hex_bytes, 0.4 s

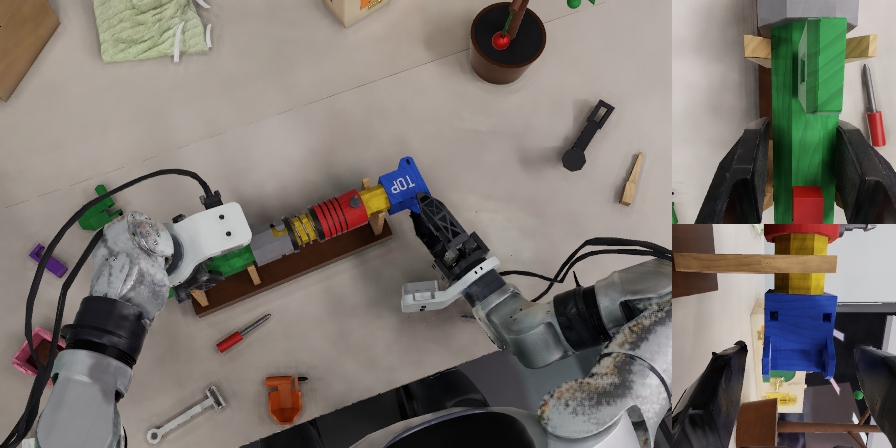R 104 854 283, -58 1 81, -3 -100 0, 60. L -143 856 213, 30 95 13, 39 0 -92, 30. Camera 940, 0 96 30, 100 0 0

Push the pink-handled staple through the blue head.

80180676B8008008003E5800800800800800800FFF
